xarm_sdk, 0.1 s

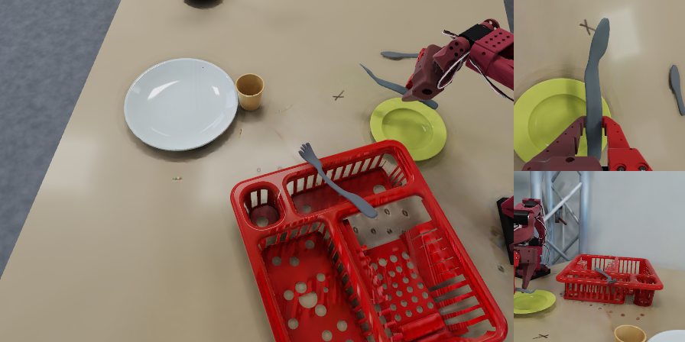R 163 -214 63, 16 -22 -96, -29 -94 17, 15. Camera 380 212 568, 3 -45 -89, -100 -7 0
arm.set_servo_cartesian([162.6, -213.7, 62.7, 169.9, -12.1, -14.7])
arm.set_gripper_position(111)

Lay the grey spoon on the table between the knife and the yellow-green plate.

arm.set_servo_cartesian([149.7, -246.0, 54.3, 167.3, -11.6, -10.8])
arm.set_gripper_position(0)
